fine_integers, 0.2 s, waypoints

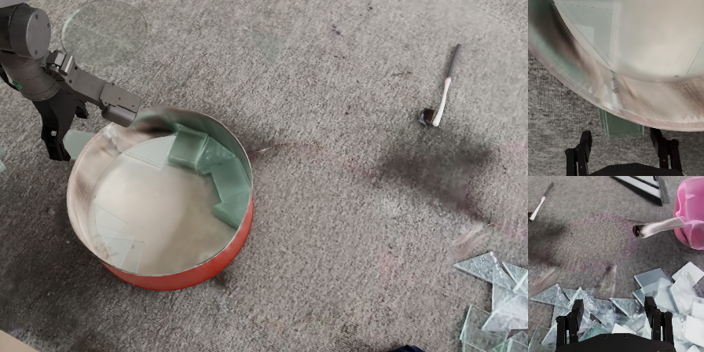R 476 -321 147, 79 23 -56, 27 -96 -2, 72. L 386 480 50, 0 1 -100, -96 -27 0, 72. Camera 135 10 826, 38 20 -90, 46 -89 0
47566,-32126,14703,-26379,-3478,-13909,7240,38580,48042,5011,-24927,18993,41,7173

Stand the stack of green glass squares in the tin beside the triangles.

47566,-32126,14703,-26379,-3478,-13909,7240,38471,48042,3359,-24920,19010,31,7192
